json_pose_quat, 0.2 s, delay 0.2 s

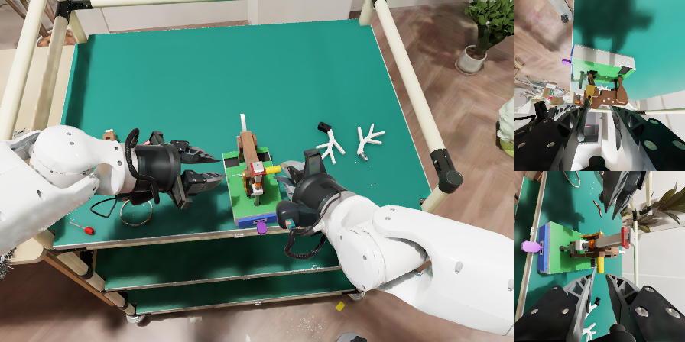R 534 -75 130, 77 36 -53, 55 5 83, 24. L 547 41 148, 29 -78 -55, 93 36 -3, 33. Camera 179 6 746, 51 -5 -86, -9 -100 1
{"right": {"position": [0.534, -0.075, 0.130], "rotation": [0.222, 0.536, 0.691, 0.431], "gripper": 0.024}, "left": {"position": [0.547, 0.041, 0.148], "rotation": [0.385, 0.493, 0.729, -0.278], "gripper": 0.033}}

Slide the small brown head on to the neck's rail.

{"right": {"rotation": [0.221, 0.537, 0.691, 0.431]}, "left": {"position": [0.567, 0.099, 0.145], "rotation": [0.401, 0.381, 0.804, -0.219], "gripper": 0.034}}
